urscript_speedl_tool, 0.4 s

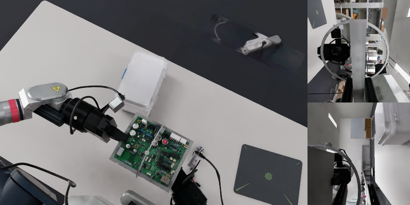R 18 861 131, -58 -2 81, -1 100 1, 29. L -89 769 170, 88 1 -47, 1 -100 -1, 15. Camera 1102, 0 94 35, 100 0 0

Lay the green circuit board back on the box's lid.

speedl(in_tool([0.018, -0.007, -0.056, -0.01, -0.09, -0.01]), a=5) # right
rq_move(167) # right
speedl(in_tool([0.000, 0.000, 0.000, 0.00, 0.00, 0.00]), a=5) # left
rq_move(255) # left
